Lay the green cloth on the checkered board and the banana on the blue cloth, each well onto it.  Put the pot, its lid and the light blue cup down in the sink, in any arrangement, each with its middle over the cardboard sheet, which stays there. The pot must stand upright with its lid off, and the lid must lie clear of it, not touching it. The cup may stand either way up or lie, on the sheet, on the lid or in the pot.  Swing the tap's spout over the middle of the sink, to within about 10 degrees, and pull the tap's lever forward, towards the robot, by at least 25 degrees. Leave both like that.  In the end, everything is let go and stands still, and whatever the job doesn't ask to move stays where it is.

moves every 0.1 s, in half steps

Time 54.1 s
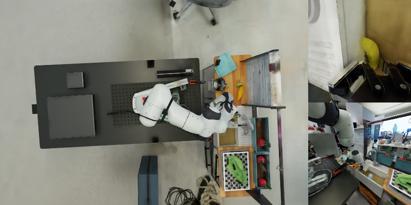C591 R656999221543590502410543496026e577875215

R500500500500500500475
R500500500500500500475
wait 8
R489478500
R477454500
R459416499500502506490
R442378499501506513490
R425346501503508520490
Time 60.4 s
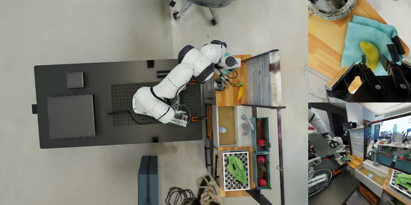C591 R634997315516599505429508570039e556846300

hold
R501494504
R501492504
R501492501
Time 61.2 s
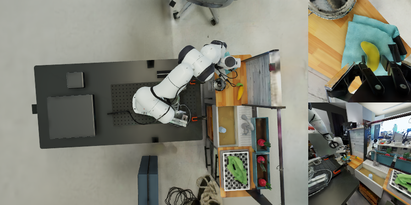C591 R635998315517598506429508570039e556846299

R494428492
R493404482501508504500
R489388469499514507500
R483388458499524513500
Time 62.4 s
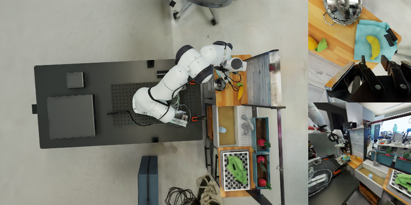C591 R636976310514599505439504579039e551829296

R490492496
R494494497
R500496497
hold
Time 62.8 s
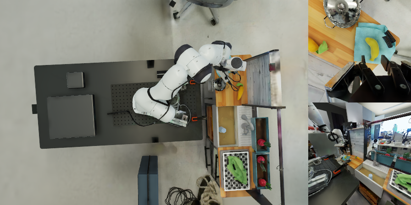C591 R635975309513599504441504580039e549828297

hold
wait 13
R501504493e507500493
R499508470499508501500e516496482
R494512438496516504500e530490465
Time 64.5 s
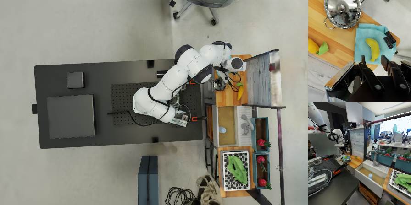C591 R635976308512599504442504581039e551828296

R489516404493526504500e541480445
R479514380493534504500e547470425
R466508376496540501500e548460407
R456500383499542501500e544452397
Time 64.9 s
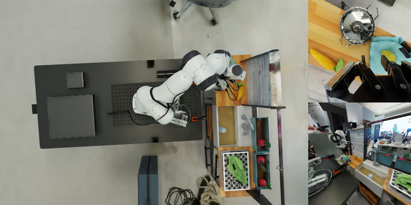C591 R633980291509600498455506589039e558827286

R449490401503542500500e535446391
R445482419506540497500e524444391
R445474442510536496500e514446398
R448472459511530494500e504450411
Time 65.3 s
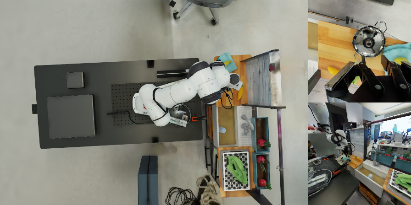C591 R628980279509600498472504596039e564822271

R452472475510524496500e499458428
R460476483508518497500e494466452
R470482490506512497500e493476473
R479486496503508497500
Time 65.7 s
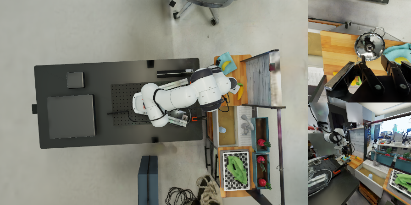C591 R624978277509600501479501598039e565818263

R484492499501506499500
R486494497
R487496496
R487496493
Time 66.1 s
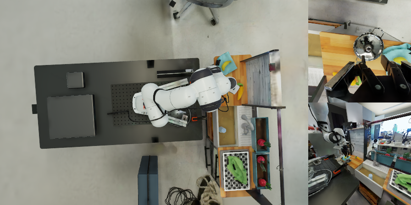C591 R624977277510600502480500598039e564817263

R490496493
R494496494
R497496497
hold
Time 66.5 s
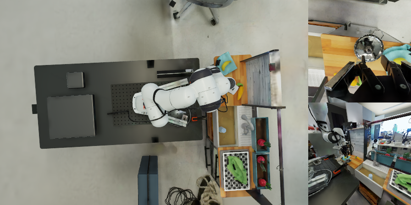C591 R622977276510599502481500598039e564817263

hold
hold
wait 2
R503528500
R506548500
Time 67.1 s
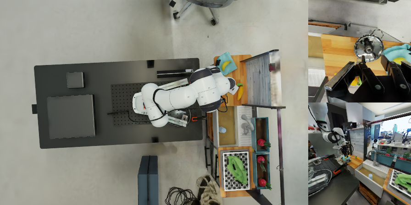C591 R622977276510599502481500598039e564816263

R508564503
R511572506
R516568507
R518560510
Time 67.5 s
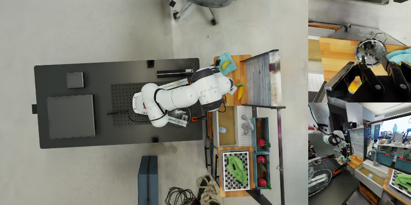C591 R621983276510600501481501598039e567821264

R520552511
R520546511
R518542510
R516538510
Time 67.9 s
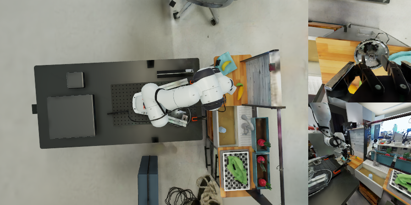C591 R622987276510600501481501598039e569825265

R516538510
R514538508
R514536508
R514532508
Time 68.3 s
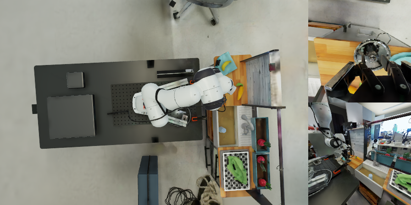C591 R622990276510600501482501598039e570827265

R513526510
R511522508
R511520508
R511520508
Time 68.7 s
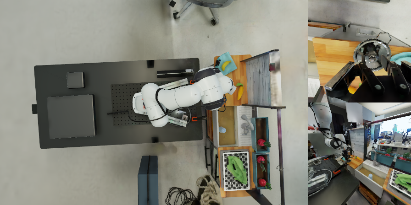C591 R623990276510600501482501598039e570828265

R510518507
R507516504
R504510501
hold
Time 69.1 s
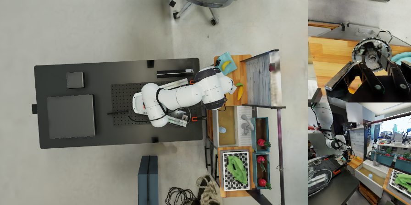C591 R624993277510599502482500598039e572831265

hold
R499494499
R497494500
R497494500
R497494500
R496494499
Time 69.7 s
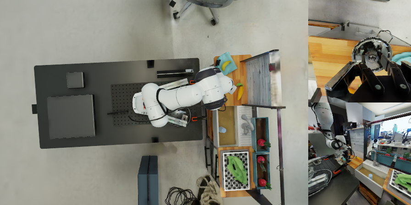C591 R624993277510599502481500598039e572831265

R496494499
R496494499
R496494499
R496494499
R496494499
R496496499
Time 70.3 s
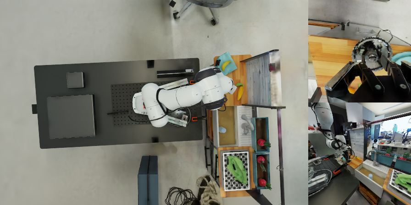C591 R625993277510599502481500598039e572831265

R496498499
R496498499
hold
hold
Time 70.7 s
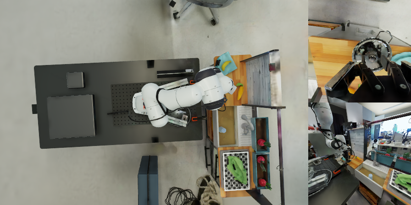C591 R624993277510599502481500598039e572830265

hold
hold
hold
R500502500500500500461
R500502500500500500461
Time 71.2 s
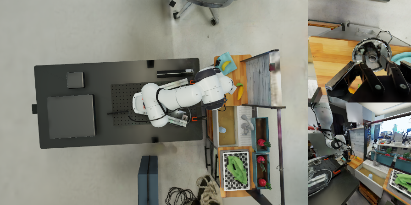C591 R624992277510599502481500598032e572830265

R500502500500500500464
R500502500500500500473
R500502500500500500482
R500502500500500500483
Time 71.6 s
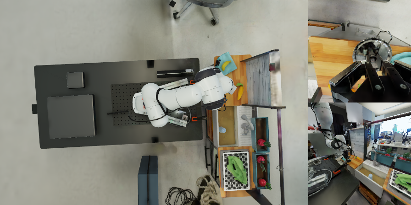C591 R624992277510599502481500598017e571830264

R500502500500500500484
R500502500500500500484
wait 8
R501466490
R501432482
R509432452
R514440426499502501490
R516460405
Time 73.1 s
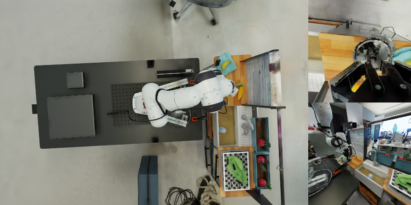C591 R626986271512599502482500598017e570825261

R509478421
R513488422500502503490
R516492425
R523494421500500503490
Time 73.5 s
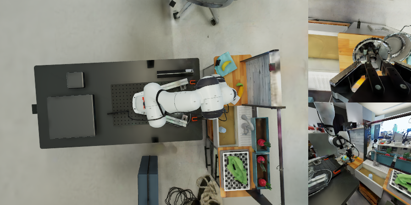C591 R629985258512599501485501599017e571824253

R521494436
R528494435500500503490
R533494434
R538496425500500503490
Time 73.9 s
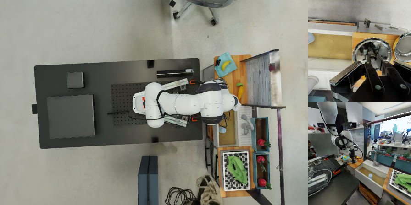C591 R631985247512599500486501599017e572824246

R534498438
R534500432501500501490
R534504429501502501490
R535506419
